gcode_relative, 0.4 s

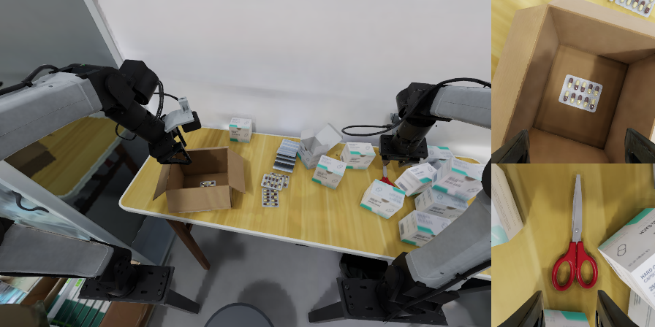R 342 -407 98, 14 -23 -96, -27 -94 19, 37. L 280 194 188, 21 -41 -89, -90 -44 0, 65. Camera -75 -2 570, 64 6 -76, 6 -100 -3

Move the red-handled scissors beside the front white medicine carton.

T1 G91 G1 X-1.1 Y-1.6 Z-20.9 A0.1 B0.2 C0.1 S35.9
T2 G91 G1 X0.6 Y29.6 Z9.9 A-0.9 B-0.5 C9.7 S63.9
